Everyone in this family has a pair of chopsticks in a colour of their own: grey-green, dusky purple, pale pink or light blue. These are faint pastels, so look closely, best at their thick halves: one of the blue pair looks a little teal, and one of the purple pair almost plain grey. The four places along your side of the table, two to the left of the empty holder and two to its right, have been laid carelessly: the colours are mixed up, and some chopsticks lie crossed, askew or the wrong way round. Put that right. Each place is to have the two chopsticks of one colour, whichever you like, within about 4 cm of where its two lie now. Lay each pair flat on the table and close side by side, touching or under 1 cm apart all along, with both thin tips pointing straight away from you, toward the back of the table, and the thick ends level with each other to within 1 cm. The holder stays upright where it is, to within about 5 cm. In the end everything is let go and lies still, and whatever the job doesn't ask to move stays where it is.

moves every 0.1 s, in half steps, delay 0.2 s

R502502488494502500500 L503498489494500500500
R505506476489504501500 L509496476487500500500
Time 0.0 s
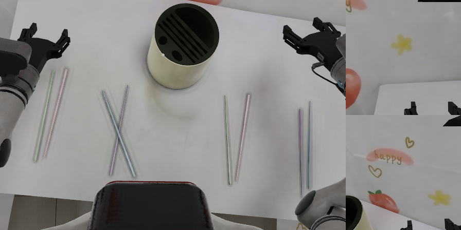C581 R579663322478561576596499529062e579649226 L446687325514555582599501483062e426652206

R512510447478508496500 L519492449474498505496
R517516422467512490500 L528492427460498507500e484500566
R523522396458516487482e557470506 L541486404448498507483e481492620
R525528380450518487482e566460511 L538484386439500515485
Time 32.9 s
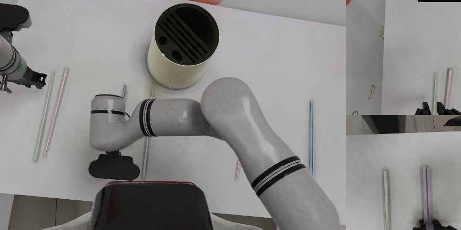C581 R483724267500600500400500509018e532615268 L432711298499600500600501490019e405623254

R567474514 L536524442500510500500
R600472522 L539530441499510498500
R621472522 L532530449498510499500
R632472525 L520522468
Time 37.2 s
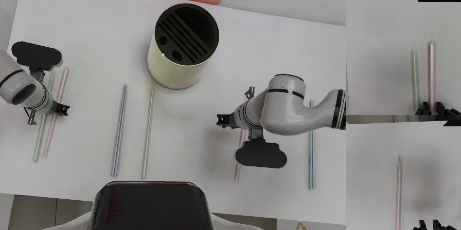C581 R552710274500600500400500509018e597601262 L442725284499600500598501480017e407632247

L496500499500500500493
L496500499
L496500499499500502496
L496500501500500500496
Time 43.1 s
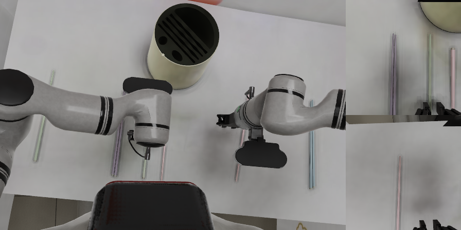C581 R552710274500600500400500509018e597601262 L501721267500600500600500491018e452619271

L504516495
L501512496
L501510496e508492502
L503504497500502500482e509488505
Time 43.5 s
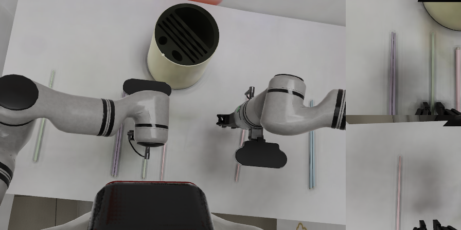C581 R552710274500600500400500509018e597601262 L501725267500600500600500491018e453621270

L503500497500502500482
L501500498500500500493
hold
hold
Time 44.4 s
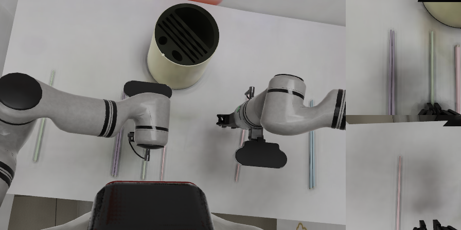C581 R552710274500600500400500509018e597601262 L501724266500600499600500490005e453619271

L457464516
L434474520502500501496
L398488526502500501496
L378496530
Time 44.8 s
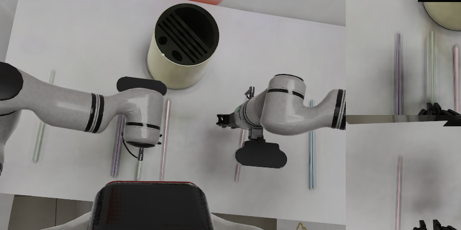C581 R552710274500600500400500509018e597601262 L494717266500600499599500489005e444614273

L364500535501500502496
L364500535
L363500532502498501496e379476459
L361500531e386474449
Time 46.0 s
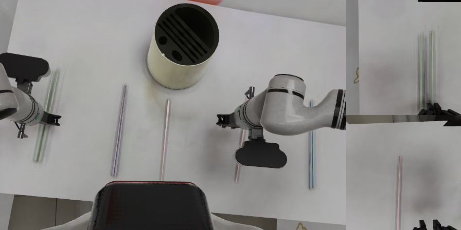C581 R552710274500600500400500509018e597601262 L439720277500600500599500486005e401605260

L499504502
L499508502
L500518500
L501524498
L501520496
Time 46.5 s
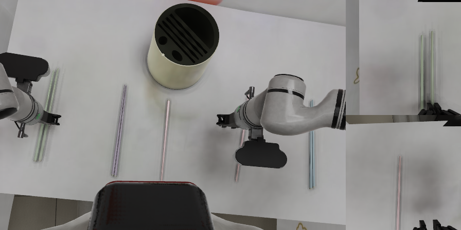C581 R552710274500600500400500509018e597601262 L438722278499600500599501486005e401606260

L503514497
L502506499
L502500501
L502490501500502500514
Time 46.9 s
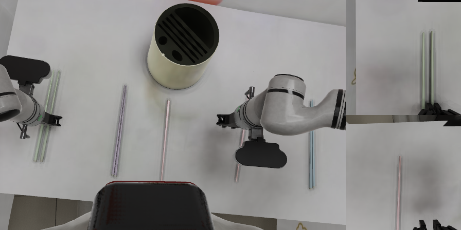C581 R552710274500600500400500509018e597601262 L438725277499600500599500486005e402607260

L502482501500502500507
L497482503
L494486505
L489488503
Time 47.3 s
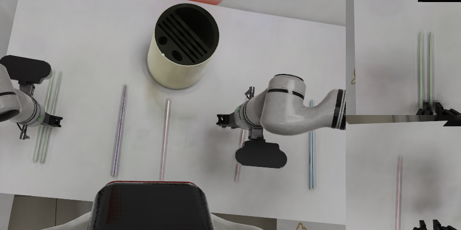C581 R552710274500600500400500509018e597601262 L438723277500600500599500485012e401606260

L487490502
L489502501500498500520
L494512500501498498520
L498518499501500498515
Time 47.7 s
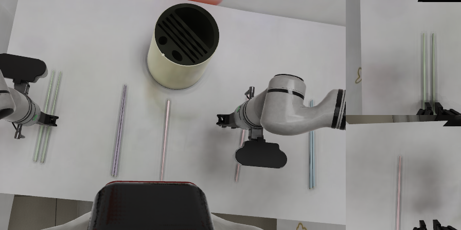C581 R552710274500600500400500509018e597601262 L436721277499600500599501486019e400605259

L501520498500500500505
L504512499
L502506499
L500504500500502500488
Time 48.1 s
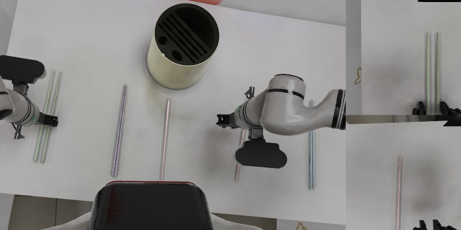C581 R552710274500600500400500509018e597601262 L436724277500600500599500486033e400607259

L500506500500502500488
L502504501500500500470
L501502498500500500476
L500500500500500500489
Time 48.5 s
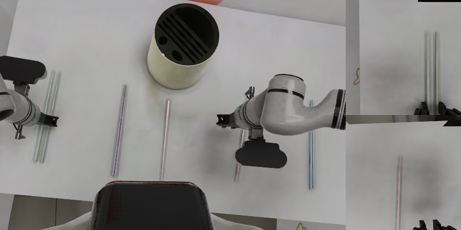C581 R552710274500600500400500509018e597601262 L436725277500600500599500486011e400607259

L501500498500500500490
L500500500500500500490
hold
L500496500
L502492501
L505496510500494500490
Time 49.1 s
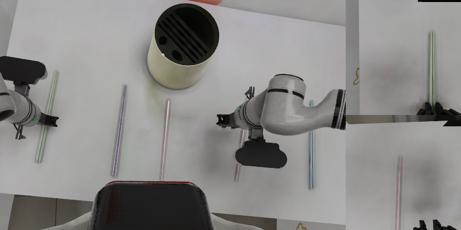C581 R552710274500600500400500509018e597601262 L436725277500600500599500486010e401607259

L509500517500490500490
L511502512500494500490
L509502505
L505502504
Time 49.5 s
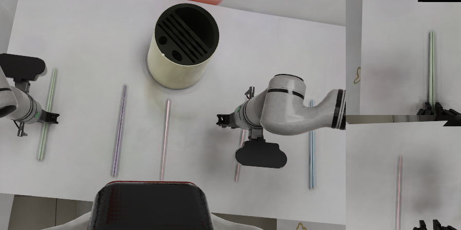C581 R552710274500600500400500509018e597601262 L437725279500600500599500490010e401607260

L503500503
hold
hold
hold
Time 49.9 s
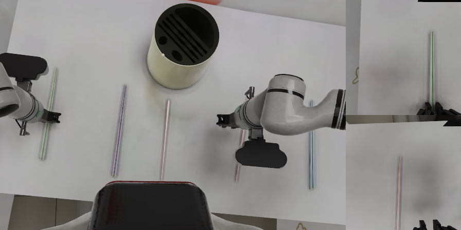C581 R552710274500600500400500509018e598602262 L438725279500600500600500490010e402608260

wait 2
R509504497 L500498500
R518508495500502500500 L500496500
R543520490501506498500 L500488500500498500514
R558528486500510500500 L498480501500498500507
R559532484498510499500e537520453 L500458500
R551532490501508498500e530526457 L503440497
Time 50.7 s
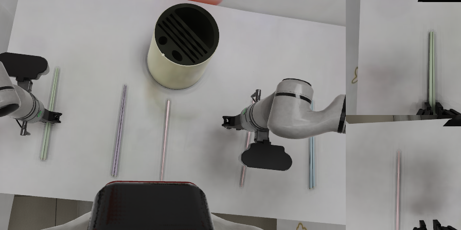C581 R559714272500600500401500513018e601603258 L438723279500600499600500490018e401605260

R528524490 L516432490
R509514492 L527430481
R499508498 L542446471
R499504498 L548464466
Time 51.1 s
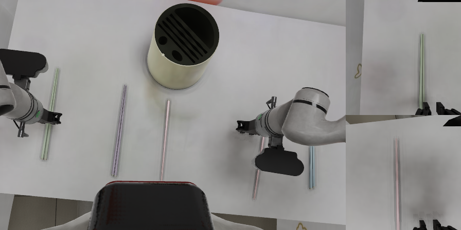C581 R566718271501600500401501516018e606605252 L443710275501600499600499491017e401599262

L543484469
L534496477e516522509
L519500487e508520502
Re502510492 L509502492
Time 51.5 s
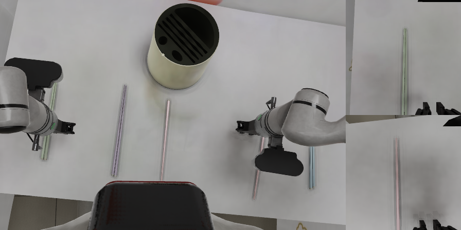C581 R566719271501600500401501516018e606606252 L451705270500600500600500491017e404598264

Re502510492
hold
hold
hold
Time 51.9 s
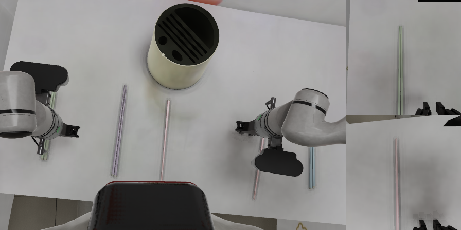C581 R566719270501600500401501516018e606607251 L452705269500600500600500490017e405600265

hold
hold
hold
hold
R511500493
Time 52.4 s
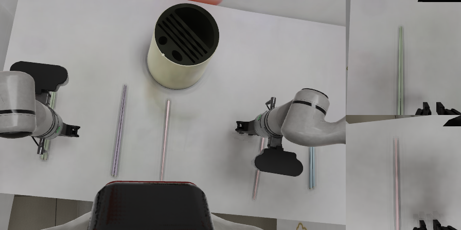C581 R565719271501600500401501516018e607607250 L452705269500600500600500491017e405600265

R519500487
R542500471500502500500
R558500459
R561500458499504498500
R550498465
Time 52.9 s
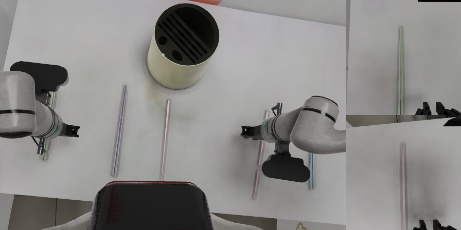C581 R572719265500600500401500516018e610605246 L452705269500600500600500491017e405600265

R529498479
R517500491e508500479
Re504504487
R501500496
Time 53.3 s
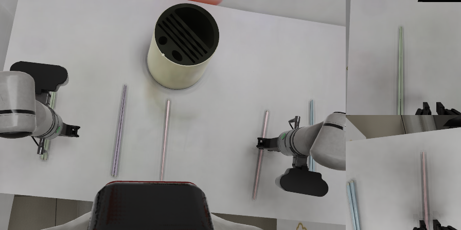C581 R579719261501600500401501517018e614602240 L452705269500600500600500491017e405600265

hold
hold
R499504498
R497510497
R499522498
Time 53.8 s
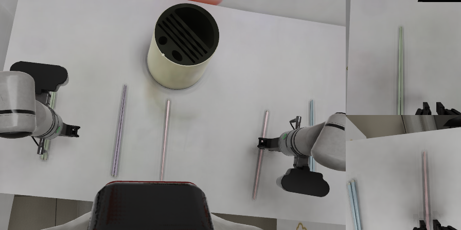C581 R579719261501600500402501517018e614603239 L452705269500600500600500491017e405600265

R499530498
R499526498
R496518499
R500512500
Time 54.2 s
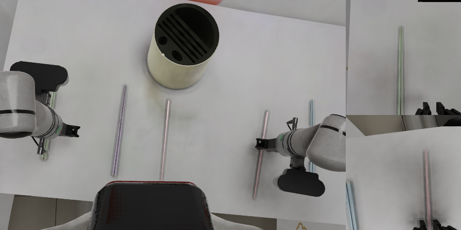C581 R579724260501600500402501518018e613606239 L452705269500600500600500491017e405600265

R501508498
R501504498500500500482
R500500500500500500482
R500500500500500500493e503506490
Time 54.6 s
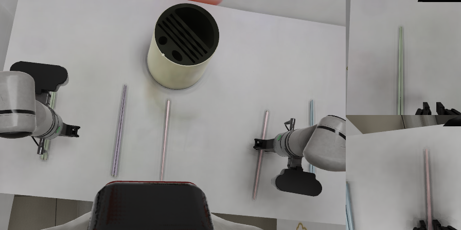C581 R579726260501600500402501518007e613608238 L452705269500600500600500491017e405600265

R500500500500500500495e503506490
R501502496500502500495
R501500498500500500495
hold
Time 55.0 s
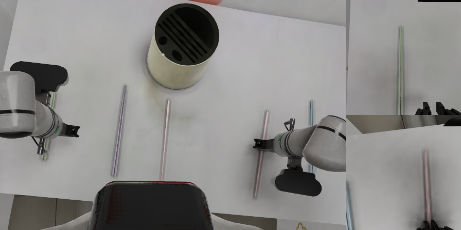C581 R579726260501600500402501518005e613608238 L452705269500600500600500491017e405600265

hold
R500492500
R500486500
R497470503
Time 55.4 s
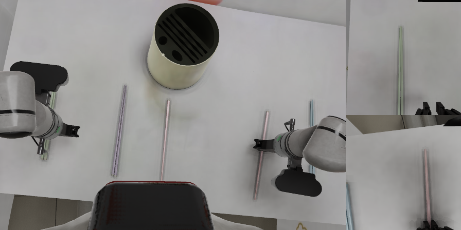C581 R578725260500600500402500518005e613608238 L452705269500600500600500491017e405600265

R490458505
R464466510
R442476512500498500495
R399488516501492502495
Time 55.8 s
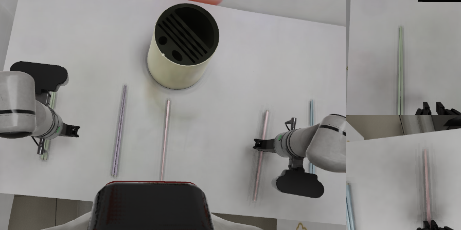C581 R575719260501600499402501519005e612607241 L452705269500600500600500491017e405600265

R378498516502492501495
R360500514501490502495
R360500514499490502495
R362500515499490502495e389562558
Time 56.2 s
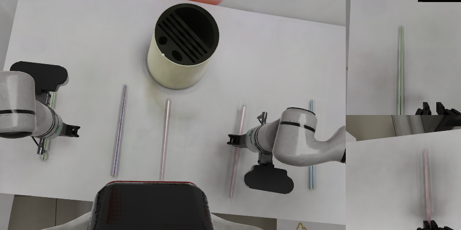C581 R553717263501600500401501516005e600615251 L452705269500600500600500491017e405600265

R361502513499490502495e382556546
R383512507499492502495
R403516504501494502495
R439514503
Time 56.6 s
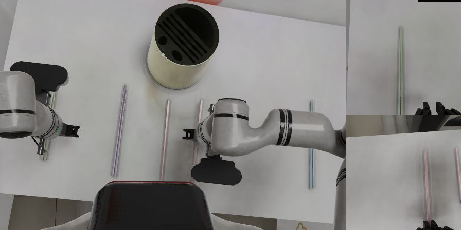C581 R527719266500600500401500510005e581625262 L452705269500600500600500491017e405600265

R463508499
R487504502
R493500502
hold
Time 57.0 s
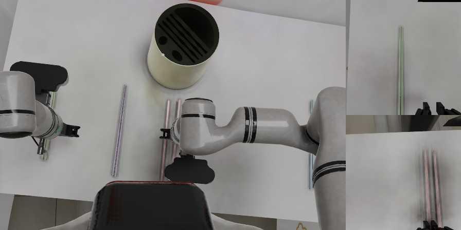C581 R519721266500600500400500509005e571628264 L452705269500600500600500491017e405600265

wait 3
R496504499500498500495
R495510494
R495518494
R497524497500498500495
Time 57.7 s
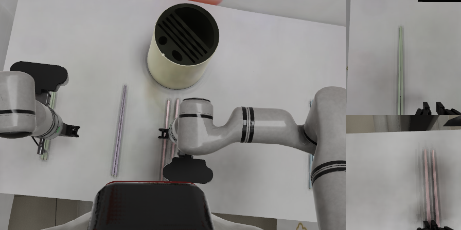C581 R518721266500600500400500508005e570629263 L452705269500600500600500491017e405600265

R499520498
R497514497
R499506498
R501498498
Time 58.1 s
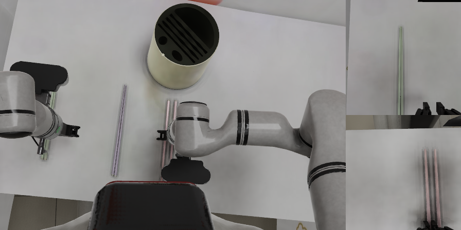C581 R517725266500600500400500508005e569630263 L452705269500600500600500491017e405600265

R501490498498500499514
R502484501500500500507
R501482502
R501486502
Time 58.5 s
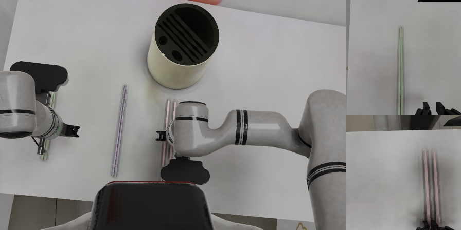C581 R517724265500600500400500507013e569630263 L452705269500600500600500491017e405600265

R494490505
R488492505
R491504502498500499519
R496514499498500499520
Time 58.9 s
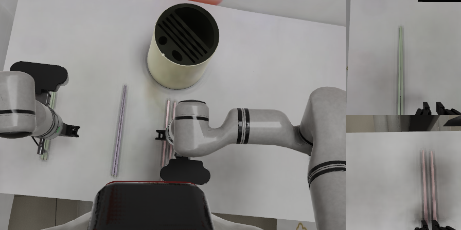C581 R516721266500600501400500507012e569629264 L452705269500600500600500491017e405600265

R498516499500500500515
R499516498500500500505
R501512498
R499506498
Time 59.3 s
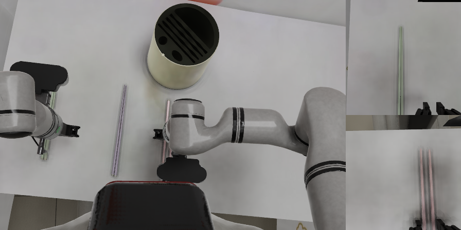C581 R515724266500600500400500508033e567630264 L452705269500600500600500491017e405600265

R499506498500500500488
R501506498500500500488
R501504498500500500470
R500502500500500500476
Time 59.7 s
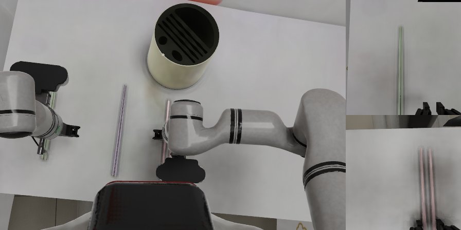C581 R515725266500600500400500508023e567630263 L452705269500600500600500491017e405600265

R501500498500500500489e500492508
R501500498500500500489e500490508
R500500500500498500489
hold
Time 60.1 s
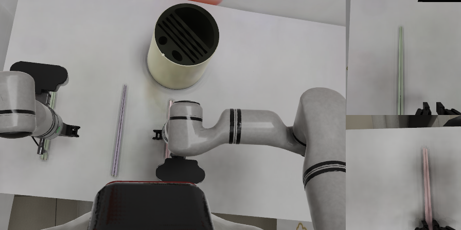C581 R515725266500600500400500508011e566630264 L452705269500600500600500491017e405600265

hold
R502492501
R502484501
R504468501500506500490
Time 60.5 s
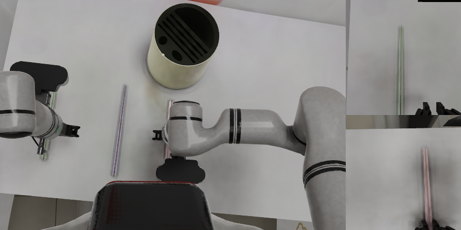C581 R515725266500600500400500507011e567629264 L452705269500600500600500491017e405600265

R506458502500512500490
R518466501500532500490
R529476500500552500490
R544490499501576498490
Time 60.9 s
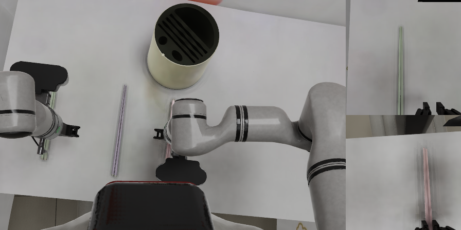C581 R516718266500600500402500520011e570628264 L452705269500600500600500491017e405600265

R551498498501594498490
R554502495498600499490
R556502494500602500490
R558502494500604500490
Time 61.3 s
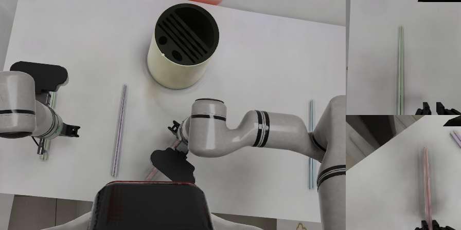C581 R525716266500600500436500577011e577632258 L452705269500600500600500491017e405600265

R556502494498604499490e531540430
R556502494498604499490e522540425
R550502486498604499490
R552502488500604500490
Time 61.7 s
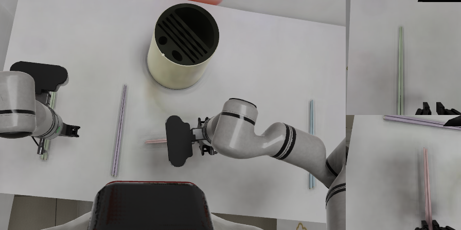C581 R537716266500600500511500599011e584639245 L452705269500600500600500491017e405600265

R550502492500602500490
R551502490498602501490
R549502490499604502490
R545508490500596500490
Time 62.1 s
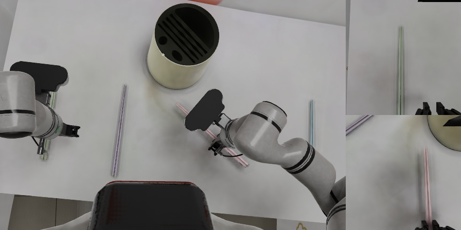C581 R548716265500600500579500562011e586644231 L452705269500600500600500491017e405600265

R540514491499588502490
R527520493499566502490
R520526496498546499490
R504526499499524502490
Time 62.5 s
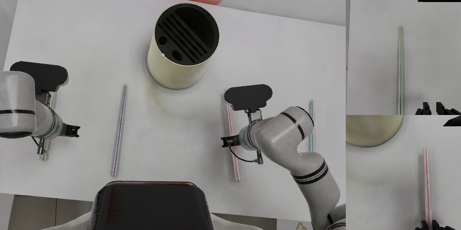C581 R558719263500600500600500502011e585647221 L452705269500600500600500491017e405600265

R500524500501508502490
R496518499
R496516499e511494503
R496510501e514494508
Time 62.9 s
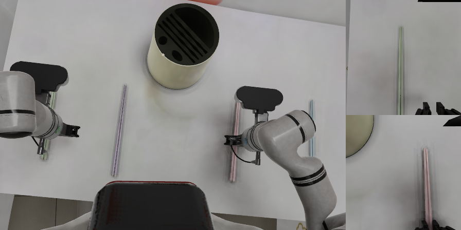C581 R559724263499600500600501490011e583648218 L452705269500600500600500491017e405600265

R501504502
hold
hold
hold
